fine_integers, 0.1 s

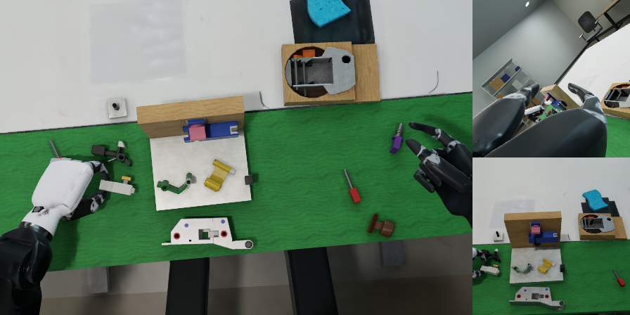R 453 -251 236, 56 82 12, 62 -32 -72, 39, tips 6 93 173, 8 149 188, -6 94 121, -25 98 124, -43 98 120. L 423 248 28, -5 -49 -87, 97 -22 7, 17, tips 4 118 162, 5 161 167, 14 113 108, 34 116 106, 51 119 104. Camera 306 23 1218, 13 -1 -99, -5 -100 0
45299,-25074,23631,-15476,-1315,-10998,3875,646,9255,17331,793,14926,18778,-635,9429,12063,-2459,9774,12375,-4292,9839,11996,42329,24810,2789,21507,16766,-4925,1652,439,11814,16224,524,16059,16705,1386,11267,10826,3446,11574,10622,5121,11942,10426

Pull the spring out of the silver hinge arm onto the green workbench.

45293,-25067,23639,-15477,-1314,-10996,4460,644,9311,17313,795,14846,18772,-635,9429,12063,-2459,9774,12375,-4291,9840,11990,42336,24907,1897,21445,16865,-4952,0,439,11813,16225,524,16043,16702,1386,11267,10826,3446,11574,10622,5121,11942,10426
